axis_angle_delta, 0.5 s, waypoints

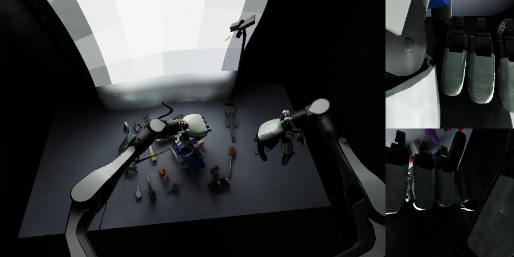R 353 -316 195, -88 37 -29, -47 -74 48, 54, tips 50 115 67, 57 39 74, 21 75 0, 32 74 -16, 44 72 -32. L 497 -35 103, -47 -19 -86, 41 -91 -2, 24, tips 37 -97 67, 39 -51 74, 15 -76 5, 31 -74 -7, 46 -73 -20. Camera 135 9 953, 45 -5 -89, -11 -99 0

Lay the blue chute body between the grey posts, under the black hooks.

right position: 0.0 0.0 0.0; rotation: -0.23 -0.50 0.83 0.1; gripper: 6.0; thumb: 0.0 0.0 0.0; index: 0.0 0.0 0.0
left position: 0.1 0.0 -0.3; rotation: -0.54 -0.60 -0.59 0.2; gripper: 0.0; thumb: 0.0 0.0 0.0; index: 0.0 0.0 0.0
